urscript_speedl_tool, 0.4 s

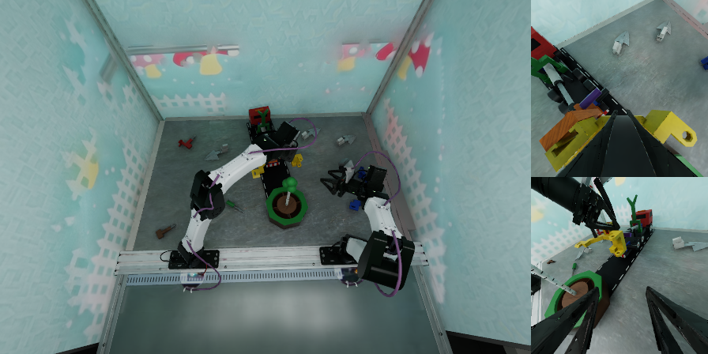R 238 797 434, -75 33 57, 65 25 71, 60. L 86 780 554, 33 77 54, 85 0 -52, 12. Camera 953, -1 88 48, 100 1 0

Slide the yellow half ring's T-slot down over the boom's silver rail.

speedl(in_tool([0.000, 0.000, 0.000, 0.00, 0.00, 0.00]), a=5) # right
rq_move(93) # right
speedl(in_tool([-0.010, 0.000, 0.015, 0.00, 0.02, -0.01]), a=5) # left
rq_move(255) # left
